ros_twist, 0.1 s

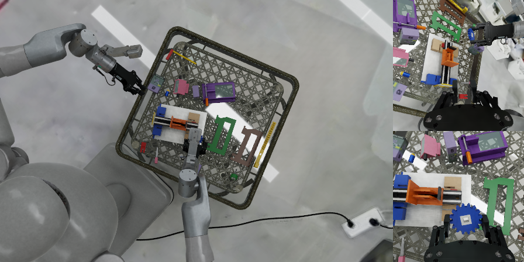R 481 -120 145, 53 36 -77, 59 -81 3, 51. L 464 147 269, 15 -80 -58, -65 -52 55, 21. Camera 414 -191 1491, 7 7 -99, 71 -70 0

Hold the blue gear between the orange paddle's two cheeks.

right_twist: {linear: {x: -0.004, y: 0.137, z: 0.069}, angular: {x: 0.12, y: -0.34, z: 0.29}}
right_gripper: {position: 0.010}
left_twist: {linear: {x: 0.059, y: -0.110, z: -0.017}, angular: {x: -0.03, y: 0.39, z: 0.13}}
left_gripper: {position: 0.021}
